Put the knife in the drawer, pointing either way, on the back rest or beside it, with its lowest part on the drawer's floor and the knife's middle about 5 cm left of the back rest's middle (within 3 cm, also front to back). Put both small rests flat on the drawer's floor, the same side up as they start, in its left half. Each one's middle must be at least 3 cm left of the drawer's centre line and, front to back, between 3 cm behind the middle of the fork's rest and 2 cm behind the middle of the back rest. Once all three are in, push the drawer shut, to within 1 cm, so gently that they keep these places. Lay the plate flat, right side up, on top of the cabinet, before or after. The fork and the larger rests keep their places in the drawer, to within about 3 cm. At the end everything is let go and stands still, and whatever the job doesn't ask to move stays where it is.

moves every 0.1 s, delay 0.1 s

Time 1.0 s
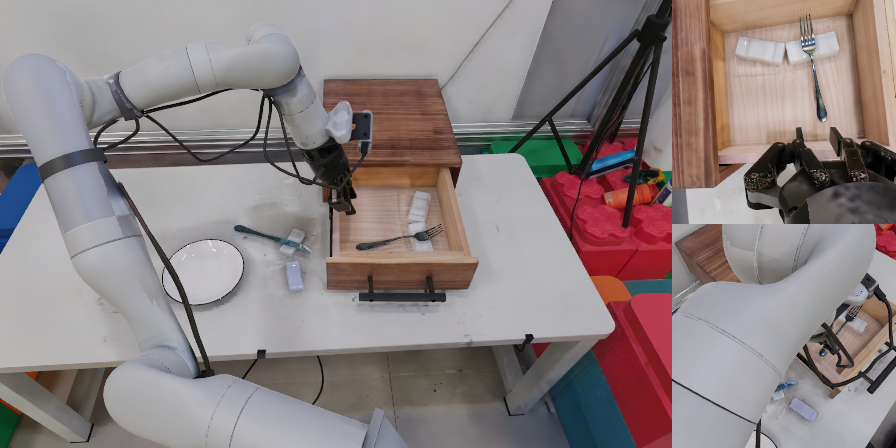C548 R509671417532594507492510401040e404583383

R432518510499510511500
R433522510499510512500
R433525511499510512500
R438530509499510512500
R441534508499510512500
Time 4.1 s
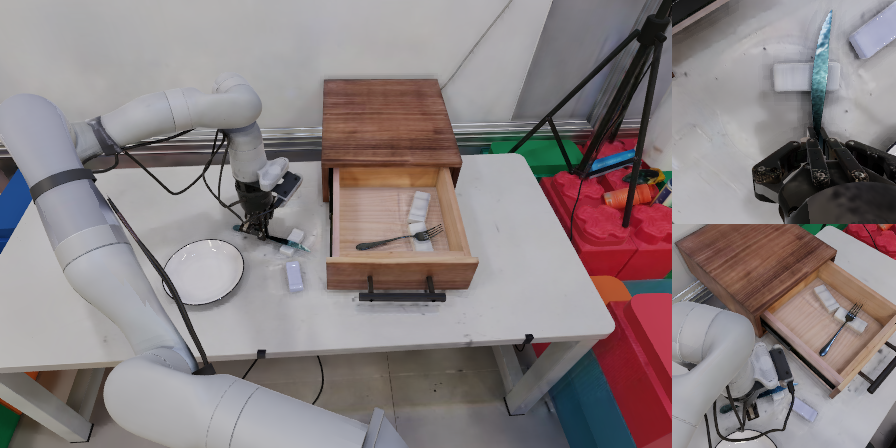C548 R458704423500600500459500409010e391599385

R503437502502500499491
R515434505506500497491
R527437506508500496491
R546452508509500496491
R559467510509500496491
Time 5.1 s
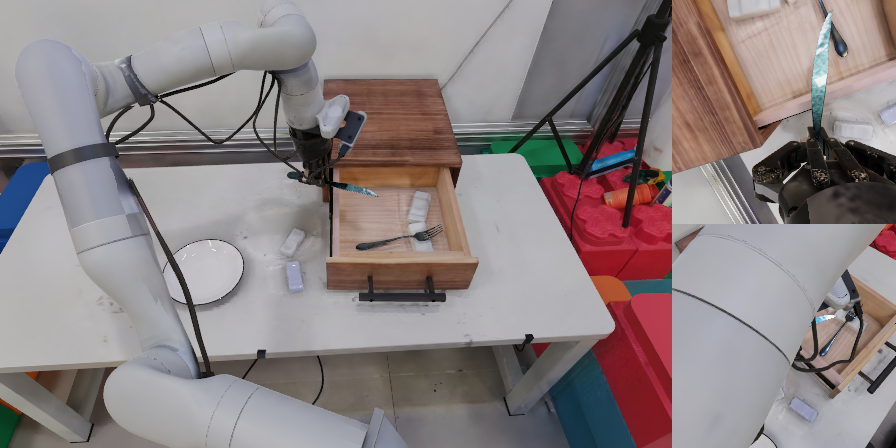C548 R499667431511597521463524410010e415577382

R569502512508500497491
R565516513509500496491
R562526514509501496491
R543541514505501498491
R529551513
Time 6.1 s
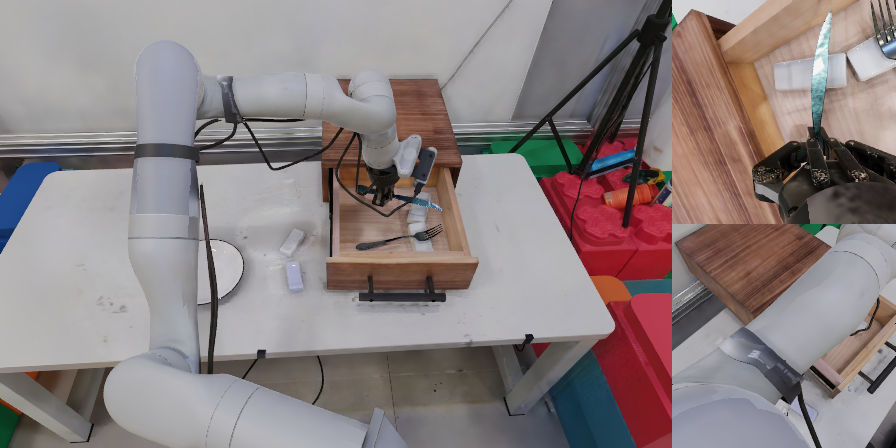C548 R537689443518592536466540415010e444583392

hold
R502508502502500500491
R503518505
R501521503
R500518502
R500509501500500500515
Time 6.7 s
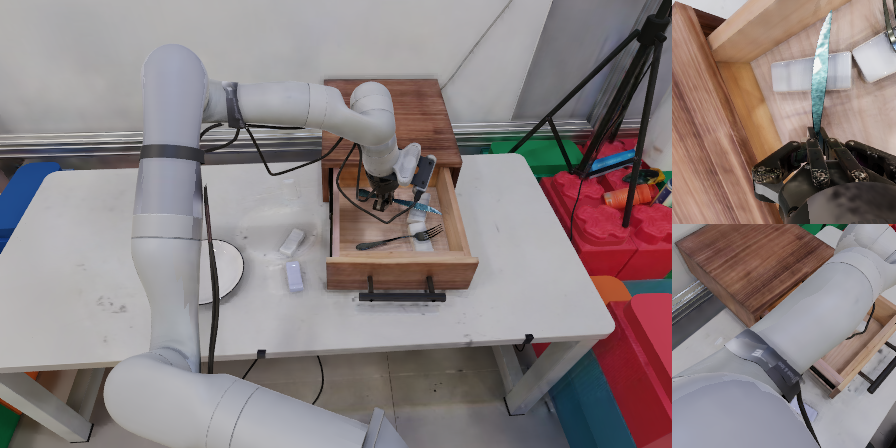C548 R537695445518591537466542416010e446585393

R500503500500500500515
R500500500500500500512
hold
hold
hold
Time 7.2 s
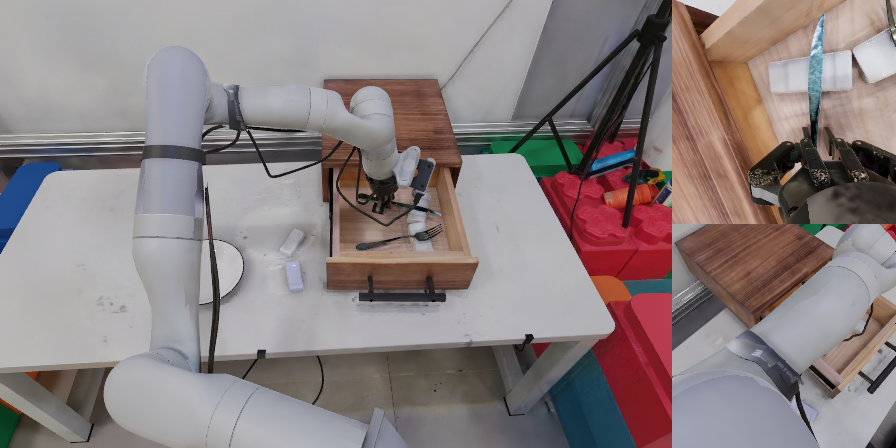C548 R537696445518591537466542416023e446585393

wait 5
R499487495
R497474490
R489461486499496499500
R480457483498491499500
R472462483496482498532
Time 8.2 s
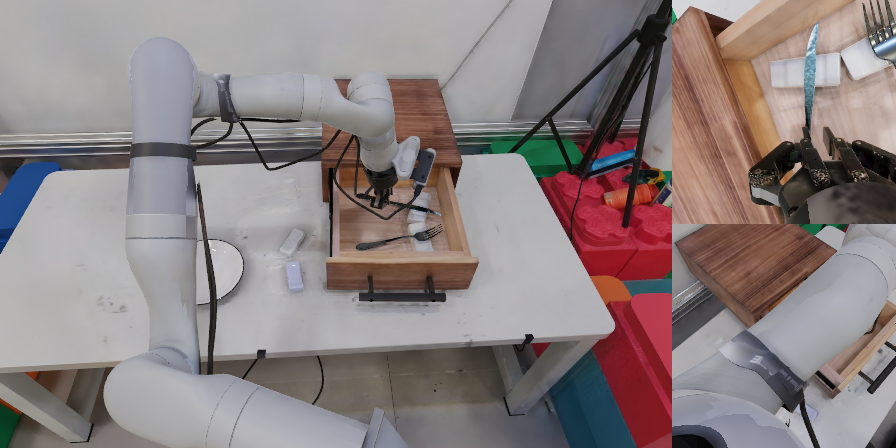C548 R534686440517592536470540413023e443580390

R467469483493475497532
R460476484492473498520
R455479486492472498500
R451484486492472497500
R448488486492472497500
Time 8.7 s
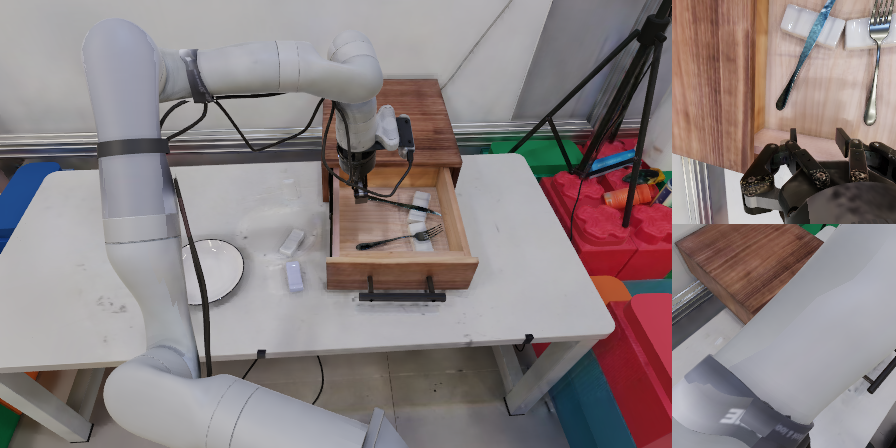C548 R514673431505596529515528405055e435570381

R448494486492472498500
R450498487492473497500
R456505488492473497500
R459510489492472497500
R466518490492473498500
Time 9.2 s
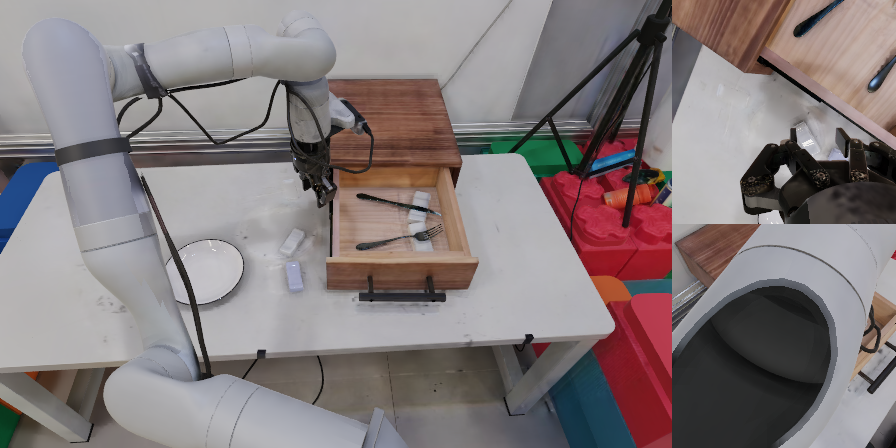C548 R490673424499599515562512422055e421569377

R471524492491472498500
R479534493491474497500
R485542495492476497500
R491540496495487499500
R496535498498497500500
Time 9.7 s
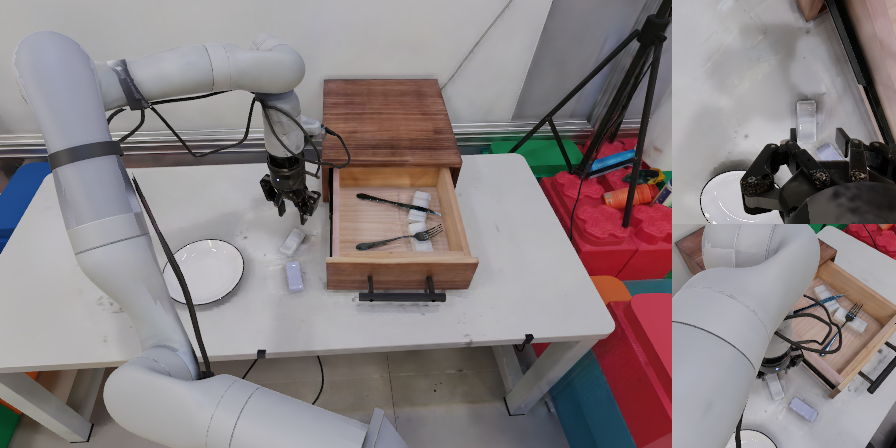C548 R479688421500600501590500457055e414574379

R499520499
R498508498
hold
hold
hold
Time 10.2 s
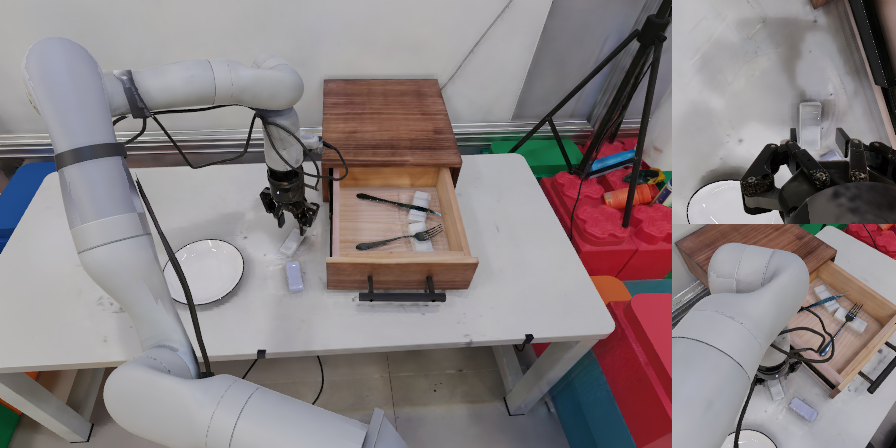C548 R478695420500600500591500458055e413577382

hold
R499509501
R499519502
R499523501
R499521499
R499517499
R499515499
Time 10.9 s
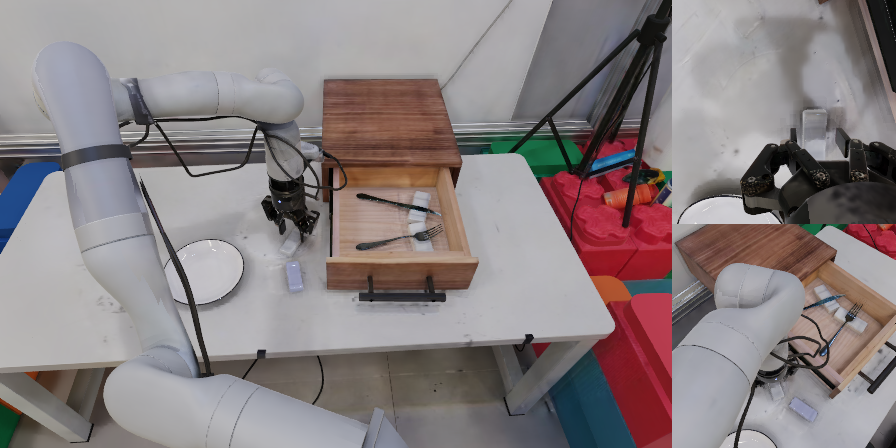C548 R478703421500600500591500458055e413580384

R500509499500500501460
R500504499500500501460
R500501500500501500460
R500501500500501500469
R500501499500500500469
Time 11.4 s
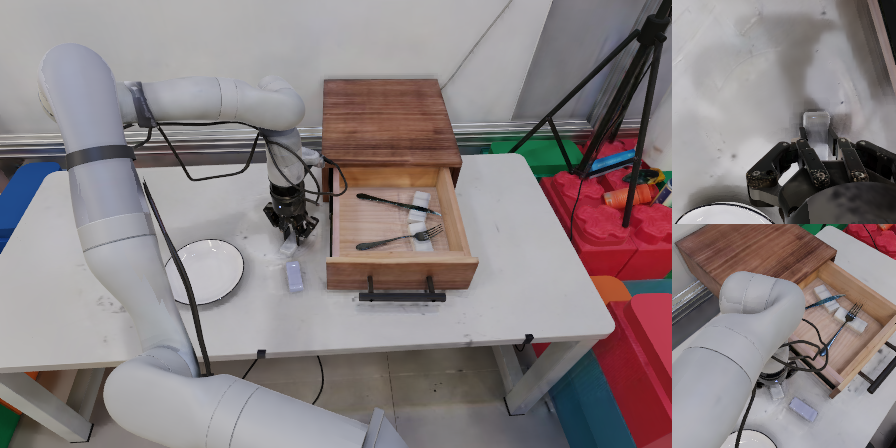C548 R478706421500600500591500458031e414581385

R500500499500500500469
hold
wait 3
R500487500
R500473500
R508454505501507499490
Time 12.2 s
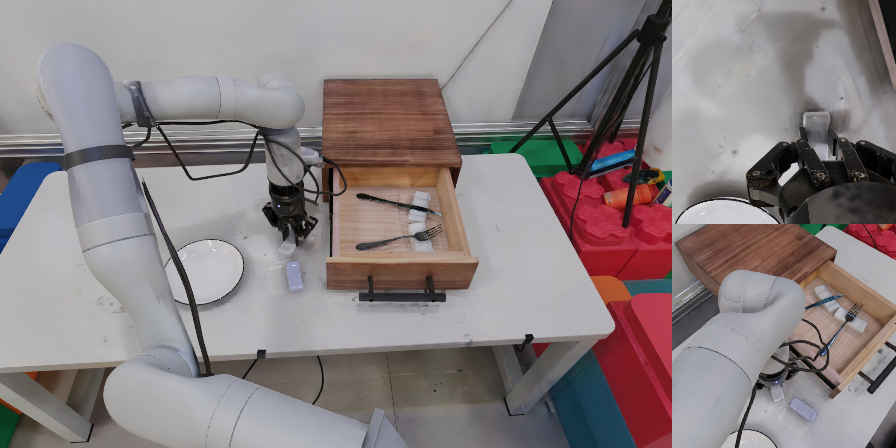C548 R477703420499600499591500458031e414580385

R515443507501514499490
R523444511501519500490
R518466508501513500490
R520470507500514500490
R514476505500512500490
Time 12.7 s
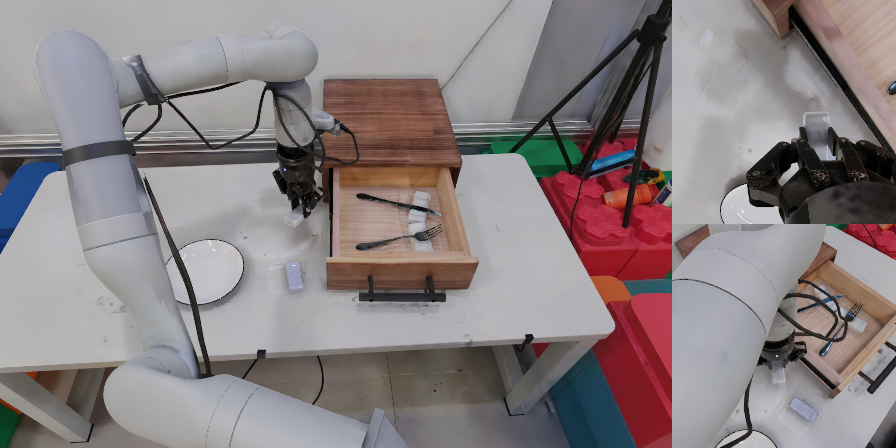C548 R484681423500600500577500437031e419574382

R525473510501514499490
R519481507500512500490
R527477509500514500490
R519483506500511500490
R529479509501513500490
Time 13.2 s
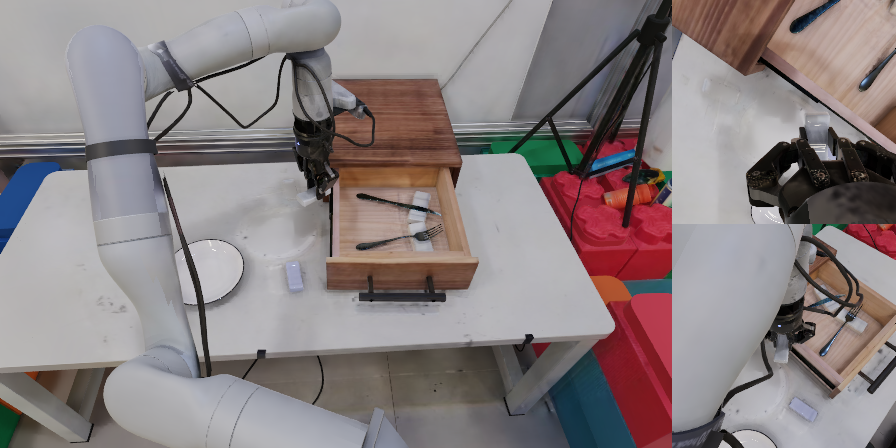C548 R494670427500600500560500420031e430573383

R521485507500511500490
R531480510500514500490
R536479513500520500490
R546479515501524500490
R540497512500526501490e549511506
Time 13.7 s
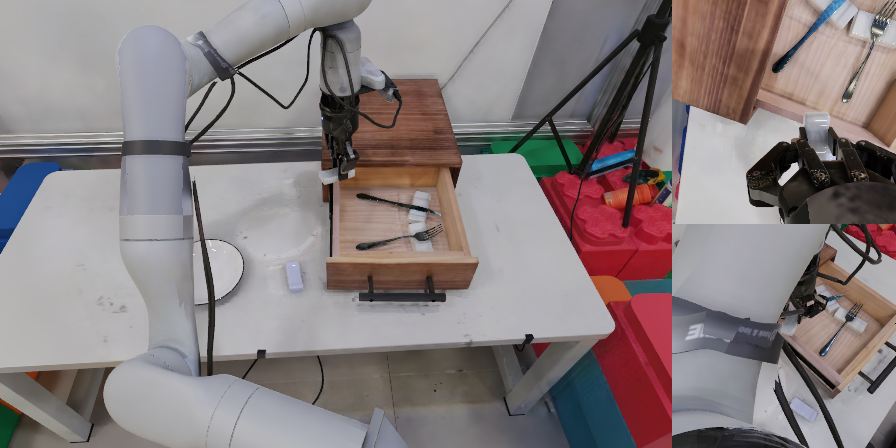C548 R508660432500600500535500406031e445575386

R535511511500527501490e540515507
R525535507500523500490e520519512
R518553505500517500490e504522516
R506561501499507501490
R499559500
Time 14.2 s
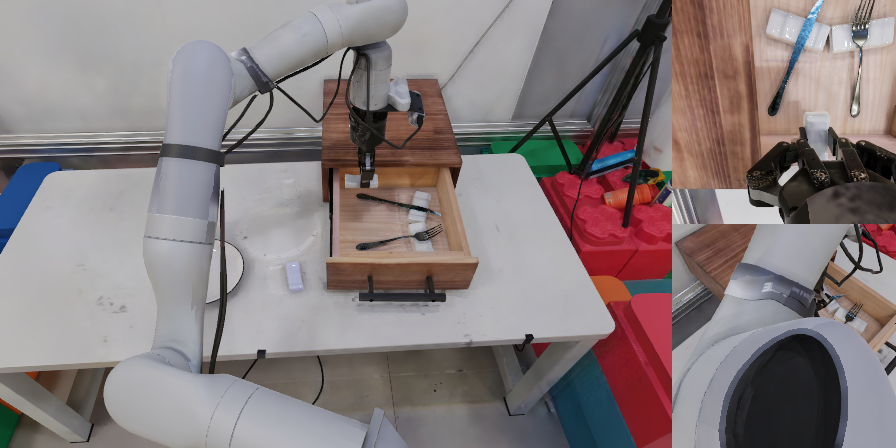C548 R521673436500600501500501400031e456582390

R498544500
R498530500
R500513501
R499504501
hold
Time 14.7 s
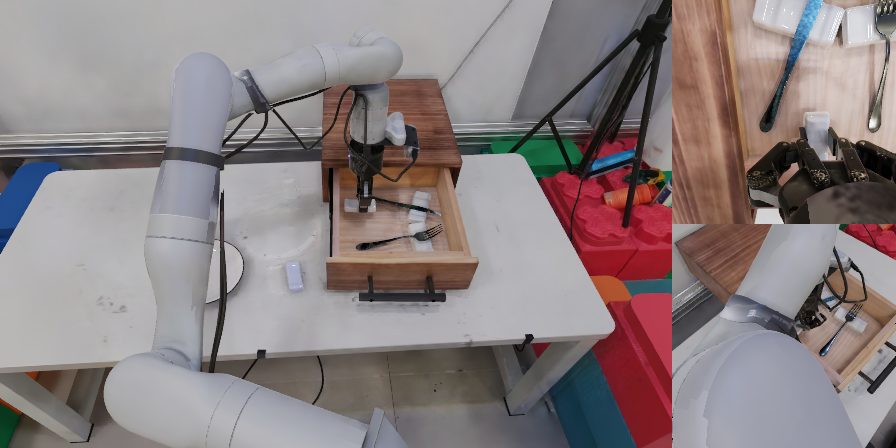C548 R520690435499600500500500400031e453588395

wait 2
R500509502500500499490
R500519503501500498490
R498521501
R498517499
R500508500500500500514
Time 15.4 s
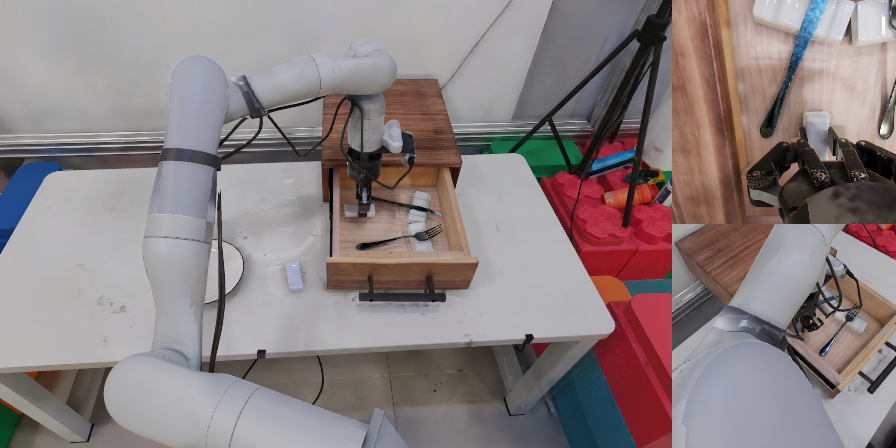C548 R520696436501600501500501400031e451590396

R500503499499501501511
R500501500500500500509
hold
hold
hold
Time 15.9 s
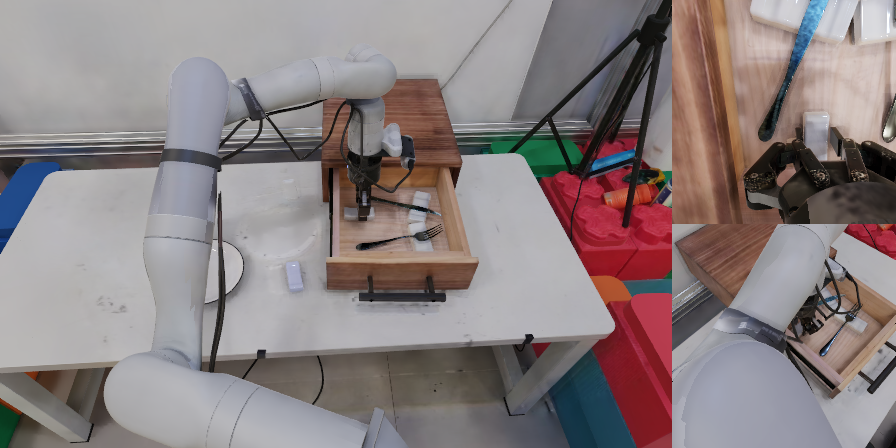C548 R520698436501600501500501400041e451591397

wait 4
R500485499
R500470499
R499452498499505499500
R497444495498510498500
R485455483496518495514
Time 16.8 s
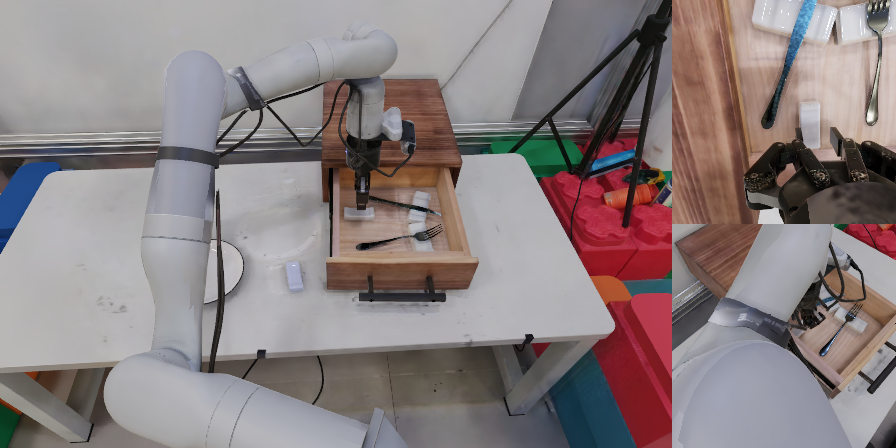C548 R519684435501600499494499400041e450587395

R475470471495525493514
R478486480496515495509
R474490476496515495500
R463492461495525494500
R455491455493528492500
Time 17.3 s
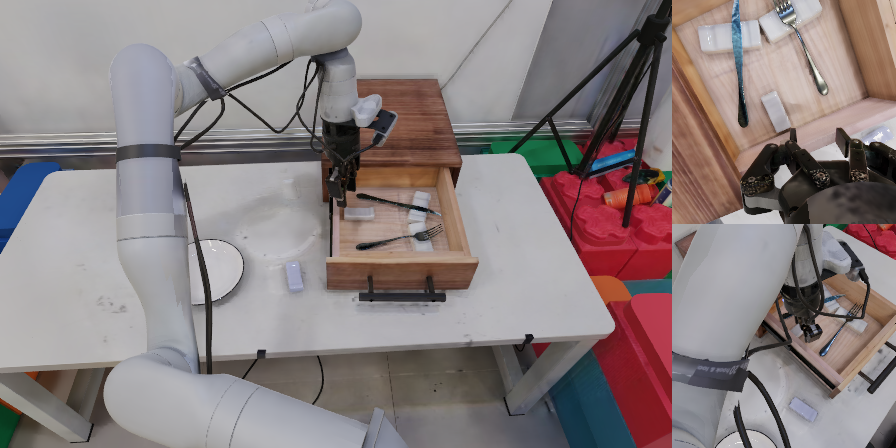C548 R508673422508599490457494410055e433585392

R456492457493527492500
R461500458493528492500
R465506461494528492500
R470517466493528493500
R475525469493528493500
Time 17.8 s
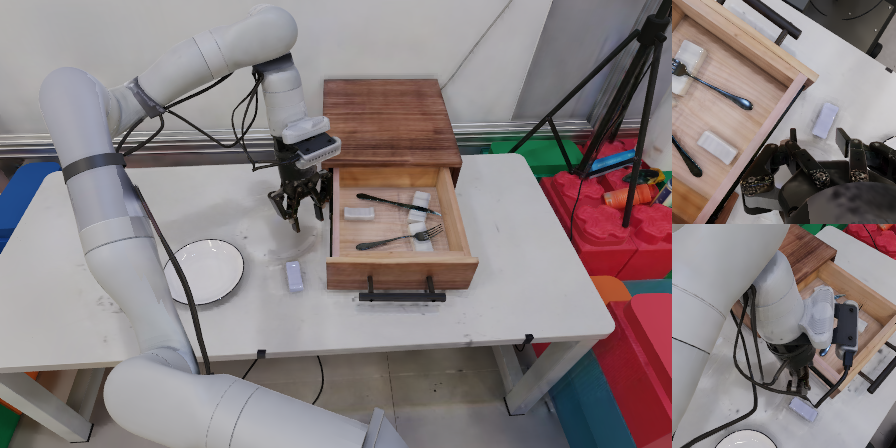C548 R488673401512596473417495445055e408593391

R483537473493527493500
R487545475493527494500e493528510
R493544483495515497500e497519507
R497539488498505499500
R498522494
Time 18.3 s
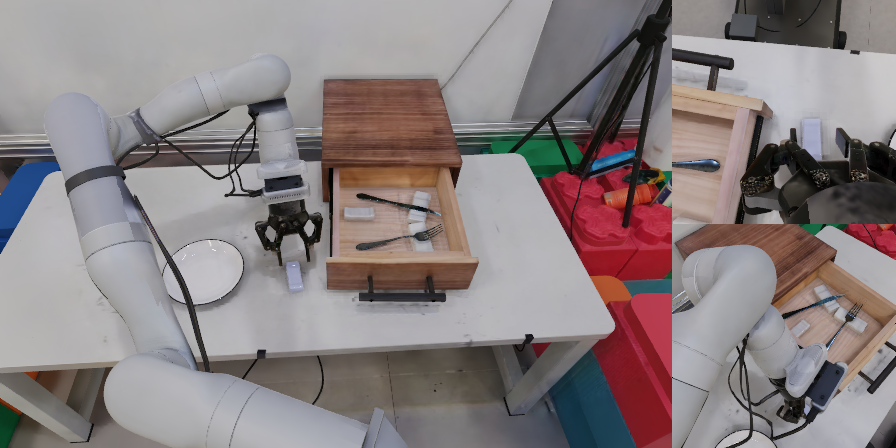C548 R481691390508592461402500481055e402605395

R499506498
hold
hold
R501510497
R502520495498500500500
R500523494
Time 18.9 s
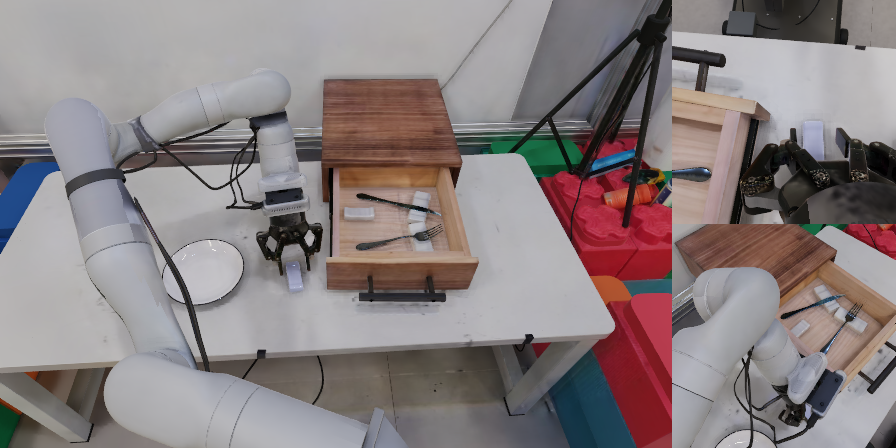C548 R481696389508592461402501481055e401608395

R500521495
R500516496
R500514496
R500508498500500500460
R499503499500500500460
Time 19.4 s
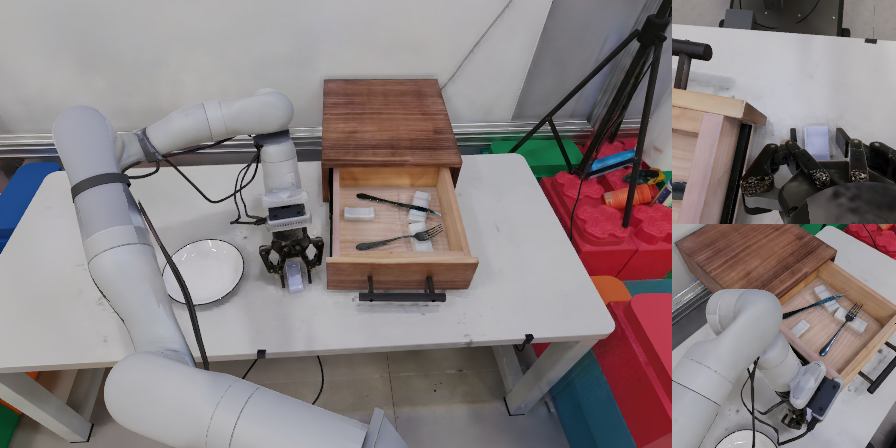C548 R482705387508591460402500481049e401612397

R500501499500500500460
R500501499500500500470
R500500499500500500470
R500500500500500500470
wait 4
R500487500
R500473500
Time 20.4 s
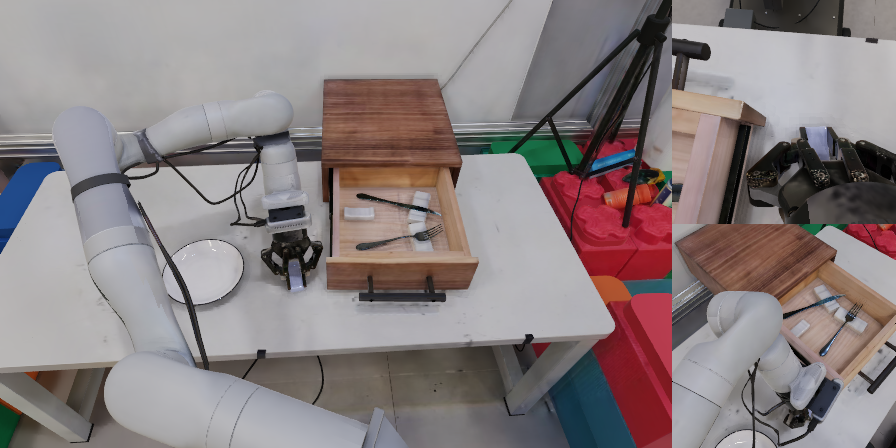C548 R481705387508591460402500481031e400612396

R502453501500498500490
R502442501501496500490
R509442506501486499490
R514447511501475499490
R523460519501472500490
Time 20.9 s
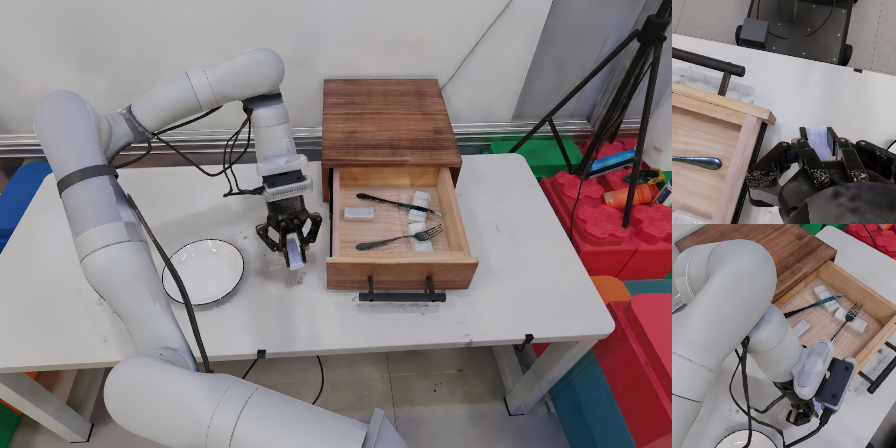C548 R483681388513591461406499466031e401602392

R531469524501472499490
R542483530501472499490
R548492534501472500490
R552498537501473500490
R553500538501473500490
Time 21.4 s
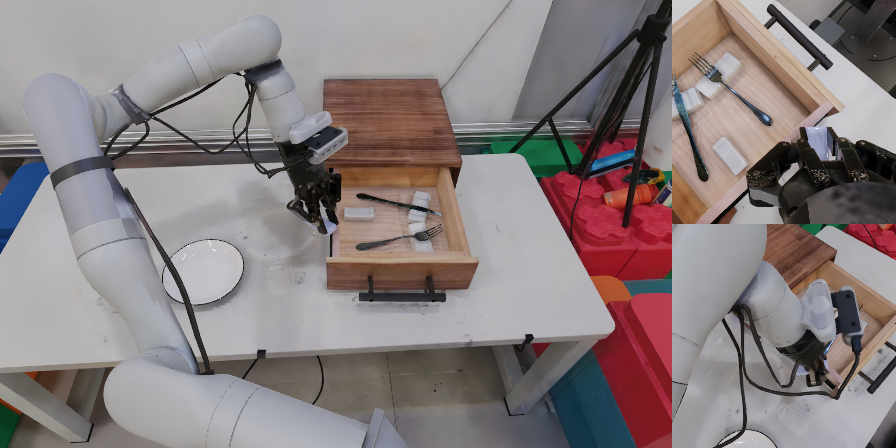C548 R503671402532591474437499422031e404593389

R552501537500473500490
R533501522500484500490
R532501522501485500490
R523500517500488500490
R525505517501486500490
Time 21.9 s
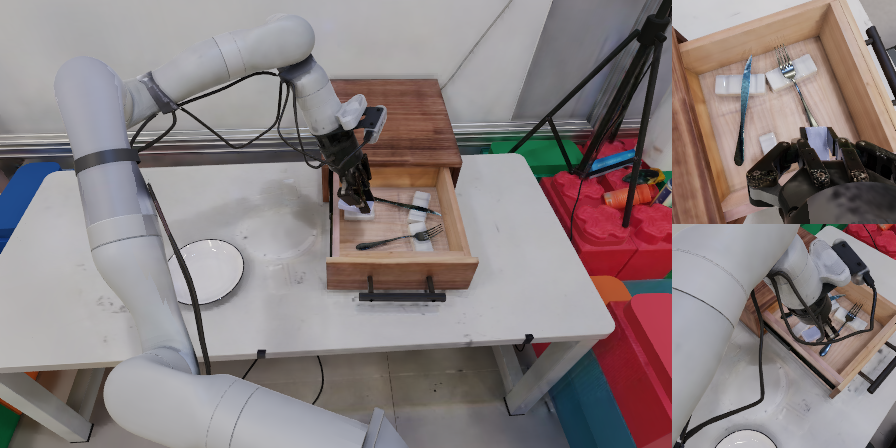C548 R523671417539591487470500405031e416588391

R518506513500488500490
R523509515500486501490
R518506512500488500490
R512522508501492500490
R508538506500492500490
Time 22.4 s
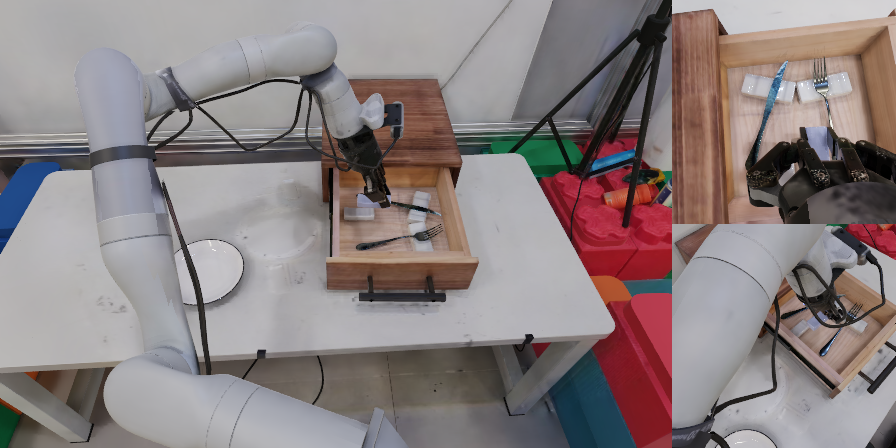C548 R533676425541591497493500400031e423585391

R503539502500495501490
R500530499
R500514499
R500505500
hold
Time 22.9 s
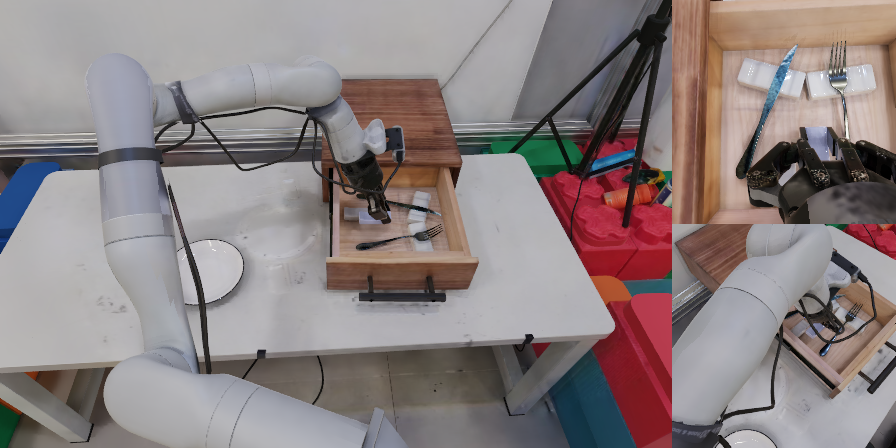C548 R534689425541591499499500400031e424589394

hold
R500509500
R499519501
R498521499
R499517499
R500508499500501499514
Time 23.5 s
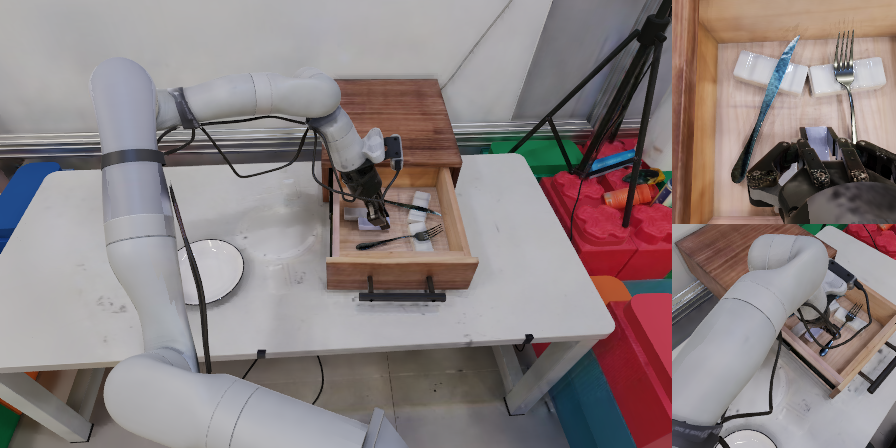C548 R534695426541591500499500400031e424591395

R499503500500501499512
R499500500500500500510
hold
hold
hold
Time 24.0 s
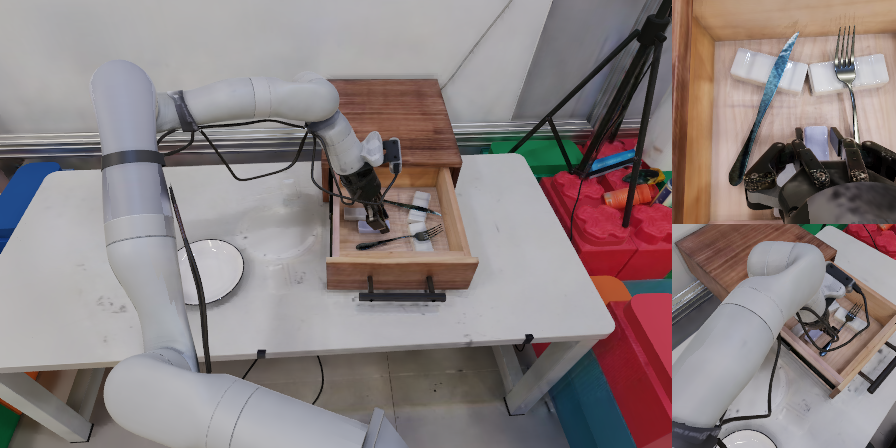C548 R534697426541591499498500400042e423591395

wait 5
R499485499
R497471498
R499455485503499503460
R499449470505498507460
R503456451506500510472
R505466442506500510492
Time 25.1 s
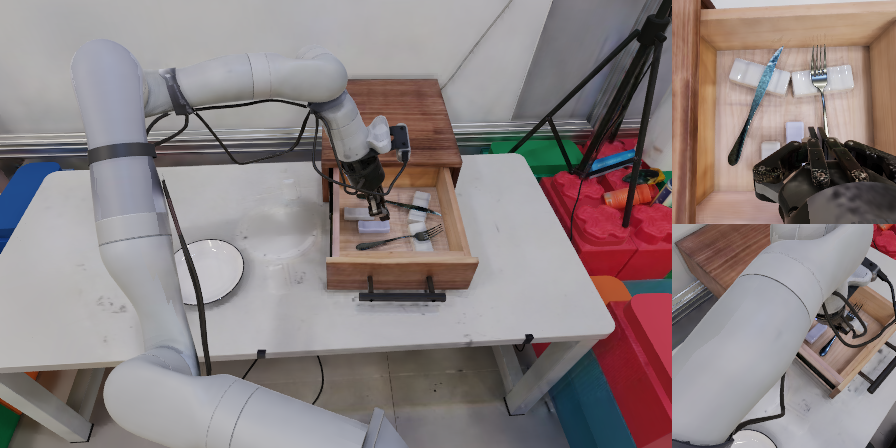C548 R532680416534594503501503400004e426578386

R506480434506500510500
R506486433506501509500
R506494432506501510500
R507499433506500510500
R507512436506500511500
